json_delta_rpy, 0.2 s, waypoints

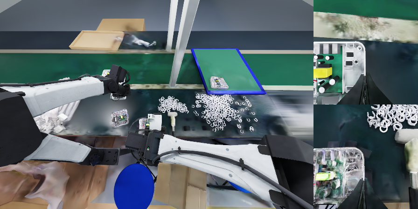R 150 4 62, 55 -2 -83, 3 -100 5, 2. L 380 218 61, 44 7 -90, 13 -99 -2, 2. Camera 57 -5 562, 42 2 -91, 2 -100 -1

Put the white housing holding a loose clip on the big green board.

{"right": {"position": {"x": 1.8, "y": 4.8, "z": 20.3}, "rotation": {"roll": 1.6, "pitch": -0.5, "yaw": -0.4}, "grip": 0.00}, "left": {"position": {"x": 0.7, "y": -1.3, "z": 16.5}, "rotation": {"roll": -0.4, "pitch": -1.6, "yaw": -0.2}, "grip": 0.00}}
